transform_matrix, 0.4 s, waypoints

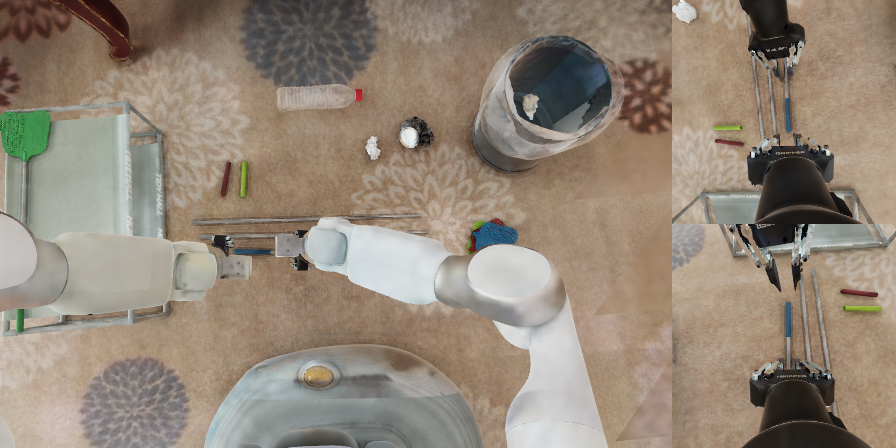R 390 67 14, 3 36 -93, 100 -5 1, 19. L 394 198 74, 18 -3 -98, -98 9 -18, 26. Camera 309 -32 1063, 14 -2 -99, -4 -100 1
right matrix: 0.043 0.999 0.026 0.390 0.932 -0.049 0.358 0.067 0.359 0.009 -0.933 0.014; gripper: 0.019
left matrix: -0.095 -0.979 0.183 0.394 -0.995 0.091 -0.030 0.198 0.013 -0.185 -0.983 0.074; gripper: 0.026

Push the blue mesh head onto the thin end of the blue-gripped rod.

right matrix: 0.051 0.998 0.025 0.390 0.934 -0.057 0.354 0.057 0.355 0.005 -0.935 0.036; gripper: 0.020
left matrix: -0.095 -0.982 0.165 0.393 -0.995 0.087 -0.053 0.174 0.037 -0.169 -0.985 0.072; gripper: 0.027
